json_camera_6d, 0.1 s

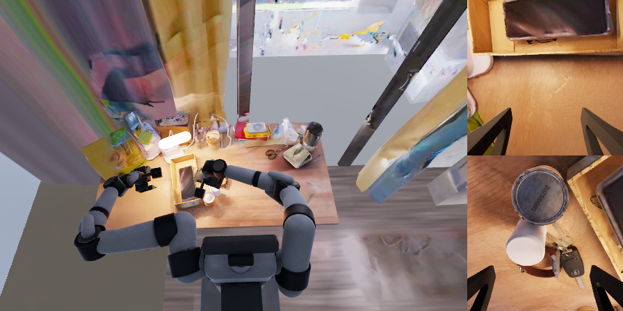R -109 134 1349, 10 47 88, -93 -27 25, 86. L -372 118 1308, 38 19 90, 20 94 -29, 62. Camera 1344, -2 -51 -86
{"right": {"position": [-0.109, 0.134, 1.349], "rotation": [-0.354, 0.842, -0.408, -0.930, -0.272, 0.246], "gripper": 0.086}, "left": {"position": [-0.372, 0.118, 1.308], "rotation": [0.903, -0.290, -0.318, 0.201, 0.937, -0.285], "gripper": 0.062}}

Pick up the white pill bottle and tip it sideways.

{"right": {"position": [-0.103, 0.136, 1.348], "rotation": [-0.380, 0.826, -0.416, -0.921, -0.298, 0.249], "gripper": 0.086}, "left": {"position": [-0.373, 0.118, 1.308], "rotation": [0.903, -0.290, -0.317, 0.201, 0.937, -0.286], "gripper": 0.063}}
